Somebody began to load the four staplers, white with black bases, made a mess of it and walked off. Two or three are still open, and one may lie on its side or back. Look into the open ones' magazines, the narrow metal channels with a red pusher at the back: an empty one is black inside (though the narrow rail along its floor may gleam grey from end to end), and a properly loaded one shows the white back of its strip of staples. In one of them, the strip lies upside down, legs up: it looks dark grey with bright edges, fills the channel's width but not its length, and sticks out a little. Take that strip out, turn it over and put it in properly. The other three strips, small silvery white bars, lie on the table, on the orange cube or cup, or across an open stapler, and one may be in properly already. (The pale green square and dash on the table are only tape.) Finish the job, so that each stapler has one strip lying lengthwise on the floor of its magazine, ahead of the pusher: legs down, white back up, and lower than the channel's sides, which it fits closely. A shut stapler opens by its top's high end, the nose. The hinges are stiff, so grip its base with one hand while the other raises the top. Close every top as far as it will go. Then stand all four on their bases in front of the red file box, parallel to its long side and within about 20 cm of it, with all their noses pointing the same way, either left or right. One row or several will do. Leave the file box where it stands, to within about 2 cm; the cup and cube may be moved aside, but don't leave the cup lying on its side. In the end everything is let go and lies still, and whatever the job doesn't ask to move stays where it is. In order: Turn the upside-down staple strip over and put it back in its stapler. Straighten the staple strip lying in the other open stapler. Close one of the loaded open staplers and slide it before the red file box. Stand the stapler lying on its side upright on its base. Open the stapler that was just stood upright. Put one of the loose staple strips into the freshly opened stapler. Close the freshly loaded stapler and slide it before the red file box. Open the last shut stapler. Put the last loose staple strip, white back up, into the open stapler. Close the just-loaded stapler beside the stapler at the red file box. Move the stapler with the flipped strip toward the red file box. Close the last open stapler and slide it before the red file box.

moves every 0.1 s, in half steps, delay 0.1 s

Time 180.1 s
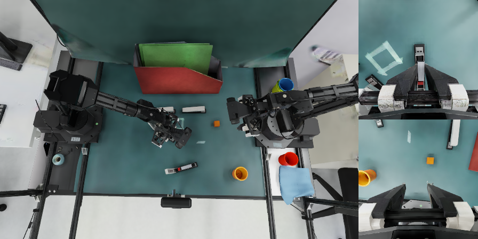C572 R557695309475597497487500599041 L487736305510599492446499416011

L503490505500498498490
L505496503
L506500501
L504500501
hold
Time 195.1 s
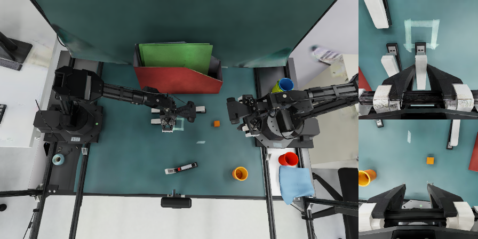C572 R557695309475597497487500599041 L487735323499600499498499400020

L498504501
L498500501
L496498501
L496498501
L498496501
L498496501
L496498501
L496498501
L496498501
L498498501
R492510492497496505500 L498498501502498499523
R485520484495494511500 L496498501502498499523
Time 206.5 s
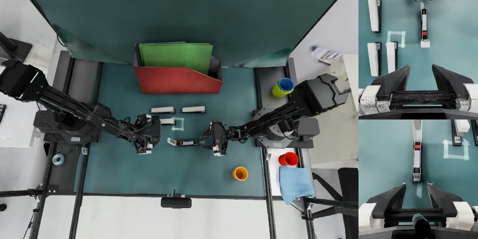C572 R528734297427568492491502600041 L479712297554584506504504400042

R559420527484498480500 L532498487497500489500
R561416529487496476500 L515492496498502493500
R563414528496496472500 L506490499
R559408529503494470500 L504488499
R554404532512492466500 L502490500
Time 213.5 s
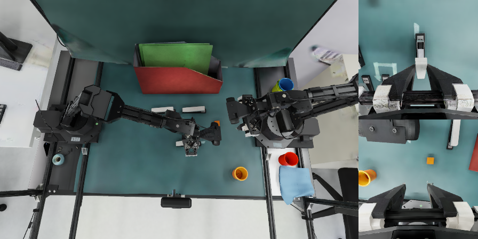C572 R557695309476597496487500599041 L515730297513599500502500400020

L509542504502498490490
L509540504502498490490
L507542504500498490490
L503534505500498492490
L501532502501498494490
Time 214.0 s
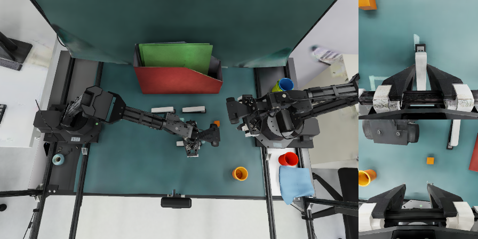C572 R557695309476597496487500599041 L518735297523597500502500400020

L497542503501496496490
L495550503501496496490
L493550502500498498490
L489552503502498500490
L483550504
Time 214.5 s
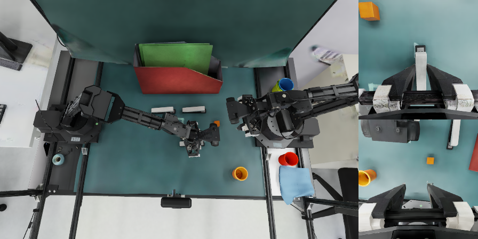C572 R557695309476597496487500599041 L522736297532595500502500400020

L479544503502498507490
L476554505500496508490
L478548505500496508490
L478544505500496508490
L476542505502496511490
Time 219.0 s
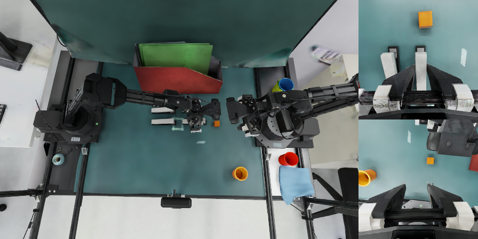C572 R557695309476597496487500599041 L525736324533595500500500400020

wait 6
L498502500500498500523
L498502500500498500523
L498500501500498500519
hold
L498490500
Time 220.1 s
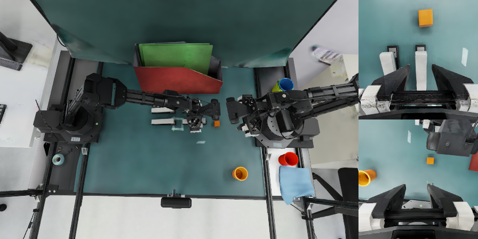C572 R557695309476597496487500599041 L524737324532595500500500400042

L498484500
L492468498
L484450498
L460428494500500502500
L438420493499502506500
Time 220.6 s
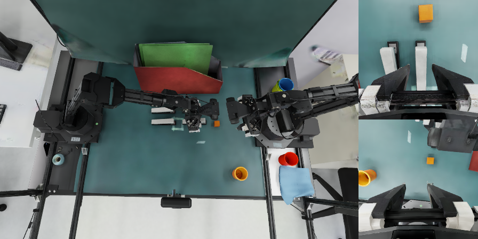C572 R557695309476597496487500599041 L520733324530595500500500400042

L406420488500502510500
L382426479499504512500
L366430476499504514500
L361434472499506514500
L359438472501506513500
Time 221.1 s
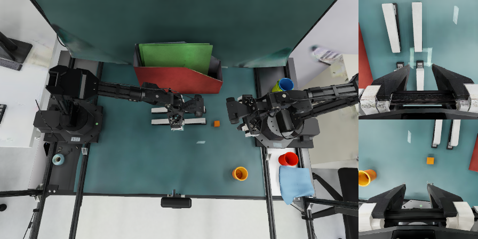C572 R557695309476597496487500599041 L498720322521598500499500400042

L357442471502506511500
L357444471500508508500
L356446473501508506500
L358450476500510502500
L356452475500512498500
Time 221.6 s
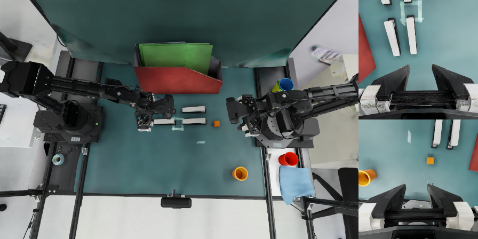C572 R557695309476597496487500599041 L464705316516599499493500400042

L368456476500512492500
L378462477498512489500
L409476484500510492500
L435488488499508494500
L466500494
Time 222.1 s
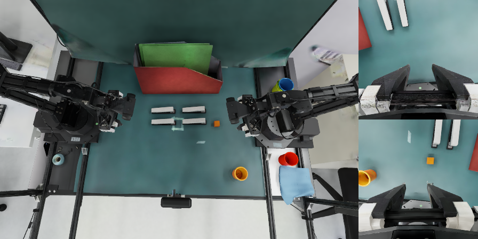C572 R557695309476597496487500599041 L441695313526597496486500401042

L486506497
L497508497501502506500
L499510498501502506500
L500510498501500506500
L500508498
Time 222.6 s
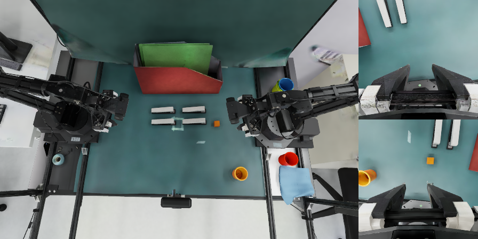C572 R557695309476597496487500599041 L439695313526596496485500401042

L500506498
hold
hold
hold
hold
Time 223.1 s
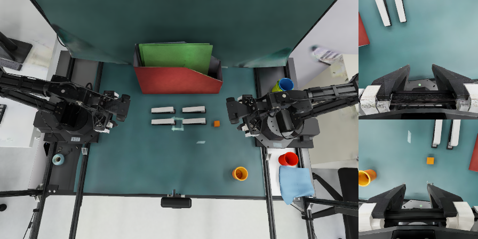C572 R557695309476597496487500599041 L439696312524597496485500401042

hold
hold
hold
hold
hold
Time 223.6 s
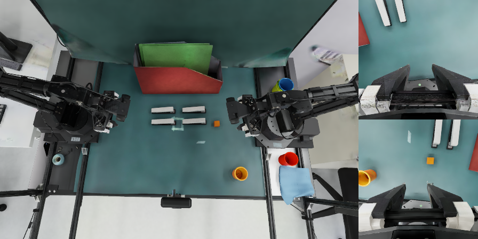C572 R557695309476597496487500599041 L439696312524597496485500401042

hold
hold
hold
hold
hold
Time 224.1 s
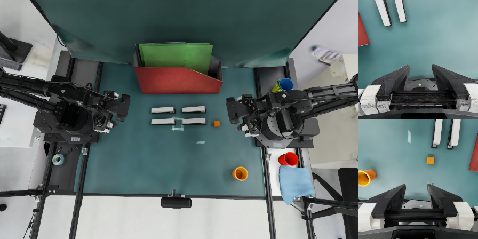C572 R557695309476597496487500599041 L439696312524597496485500401042

done
